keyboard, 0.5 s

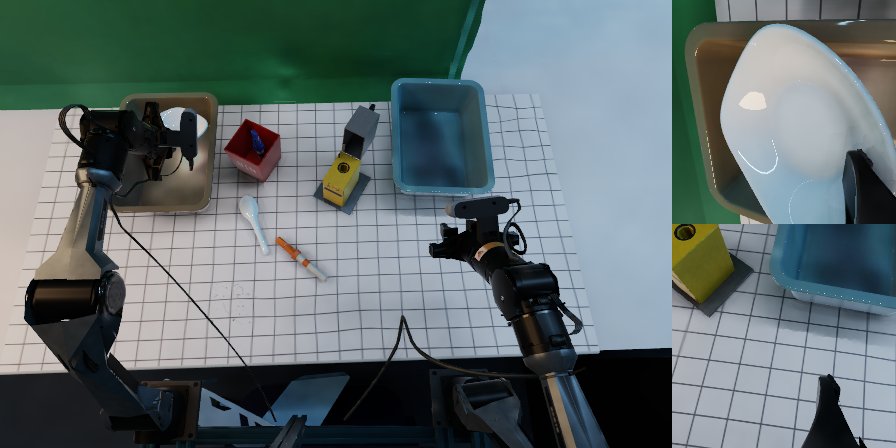R 225 671 226, -10 77 63, 99 0 15, 39. L -335 717 416, -2 91 40, 0 40 -92, 6. Camera 878, 1 94 33, 100 -1 0

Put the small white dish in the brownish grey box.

L> a30 f37 w17 q3 x6
